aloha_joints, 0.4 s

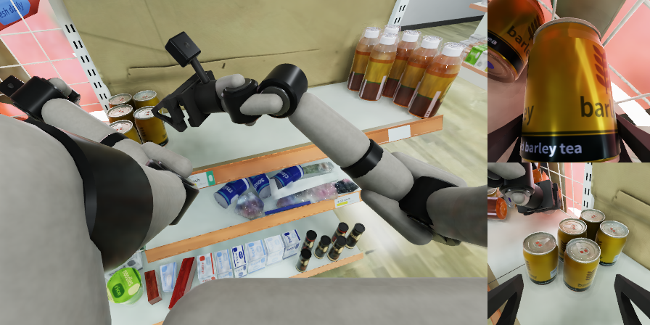R joints -31 9 -43 -119 35 49 -3, 491 215 162, 38 87 -31, 92 -40 0, 80. L joints -34 -12 63 -94 -11 61 4, 568 545 54, 57 53 -62, 81 -52 29, 66. Torso joints 621. Base. Camera 61 59 422, 70 1 -71, 0 -100 -2
[-0.595, -0.208, 1.097, -1.644, -0.191, 1.061, 0.078, 0.73, -0.533, 0.154, -0.755, -2.077, 0.614, 0.857, -0.058, 0.89, 0.621, 0.000, 0.000, 0.000]

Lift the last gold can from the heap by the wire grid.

[-0.440, -0.264, 0.991, -1.961, -0.295, 1.208, -0.214, 0.57, -0.533, 0.154, -0.755, -2.077, 0.614, 0.857, -0.058, 0.91, 0.621, 0.000, 0.000, 0.000]
